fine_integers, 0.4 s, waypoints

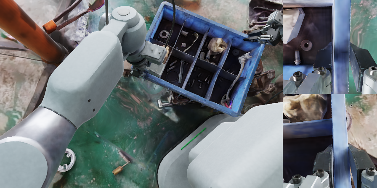R 245 -389 428, 50 25 -83, 44 -90 0, 17. L 379 15 429, -19 -9 -98, -44 90 0, 17. Camera 247 149 1120, 13 -10 -99, -64 -77 0
24535,-38871,42794,-28039,-6483,-8630,1719,37943,1532,42894,6623,-28602,656,1705

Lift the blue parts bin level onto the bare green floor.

35536,-27279,42764,-25272,-11811,-7717,0,31334,14941,42904,12484,-26717,1390,0
